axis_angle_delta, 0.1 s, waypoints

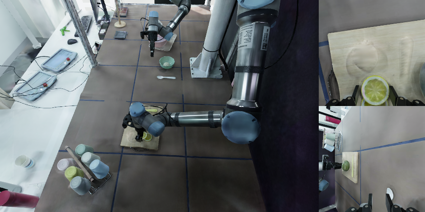R 460 40 164, 2 76 -65, -2 -65 -76, 30. L 491 676 29, 0 0 -100, -24 -97 0, 64. Camera 366 1118 1010, 2 -57 -82, -100 -3 0

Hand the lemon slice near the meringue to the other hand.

right position: 0.1 0.0 0.0; rotation: 0.92 0.28 -0.28 0.3
left position: 0.1 -0.2 0.0; rotation: -0.19 -0.97 0.17 0.4; gripper: 6.1
